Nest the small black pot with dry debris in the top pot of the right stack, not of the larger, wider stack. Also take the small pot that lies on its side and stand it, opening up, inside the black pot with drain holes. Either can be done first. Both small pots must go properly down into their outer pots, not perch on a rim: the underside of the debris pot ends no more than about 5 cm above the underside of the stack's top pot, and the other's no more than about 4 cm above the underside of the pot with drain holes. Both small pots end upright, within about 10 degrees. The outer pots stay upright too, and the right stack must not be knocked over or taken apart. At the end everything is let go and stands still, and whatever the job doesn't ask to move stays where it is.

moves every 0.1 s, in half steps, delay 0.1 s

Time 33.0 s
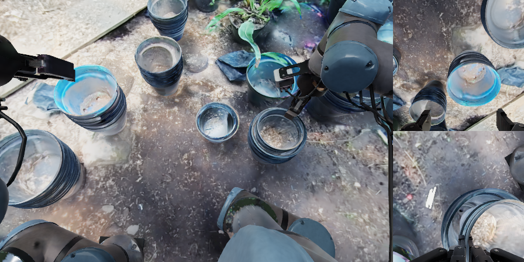C567 R565650322487597482442478421005 L426591318501590544400499505087

R500514500499500503514
R500508500499500503509
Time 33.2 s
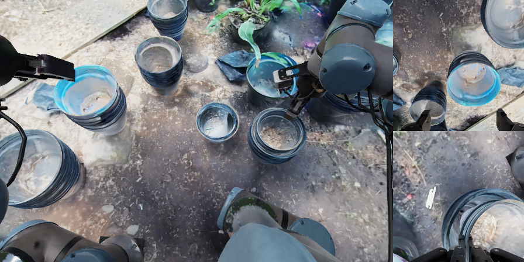C567 R565651322487597482442478421005 L426591318501590544400499505087

R500506500499500503509
R497504499500500500509
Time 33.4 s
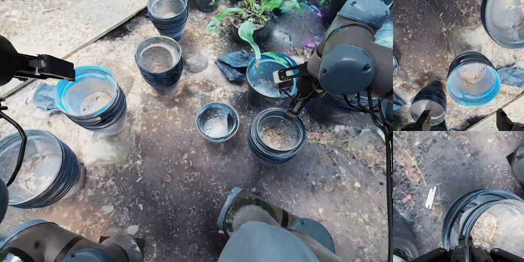C567 R565652322487597482443477421007 L426591318501590544400499505087

R499502498500500500505
hold
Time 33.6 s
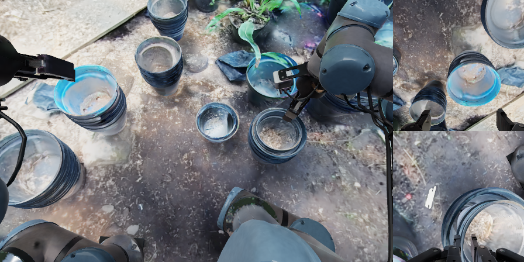C567 R565652322487597482443477421015 L426591318501590544400499505087

hold
hold
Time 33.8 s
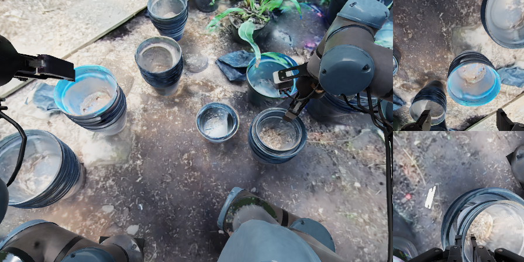C567 R564652322487597482443477421014 L426591318501590544400499505087

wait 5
R501490502
R502480503
R502470503
R503460505
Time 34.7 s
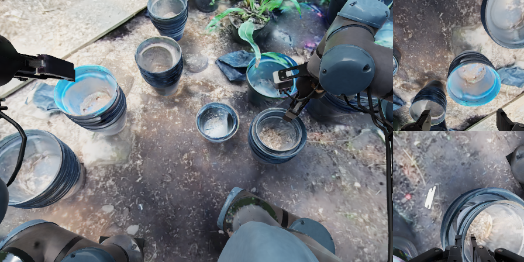C567 R564651322487597482443477421014 L426591318501590544400499505087

R503454505
R503452505
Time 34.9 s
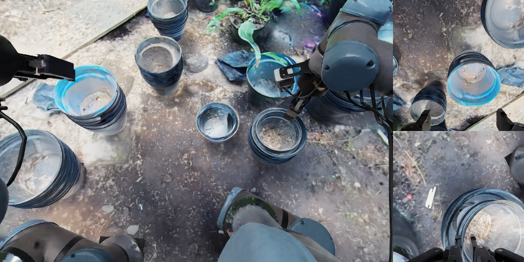C567 R565649322487597482443477421014 L426591318501590544400499505087

R503450505
R503454505
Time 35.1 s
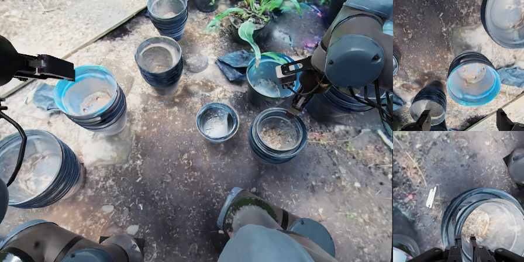C567 R565646322487597482443477421014 L426591318501590544400499505087

R503454505500500500532
R505454504500500500532
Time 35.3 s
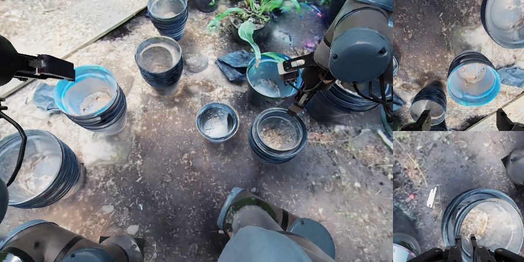C567 R565644323487597482443477421014 L426591318501590544400499505087

R505464504500500500532
R504476502500500500532
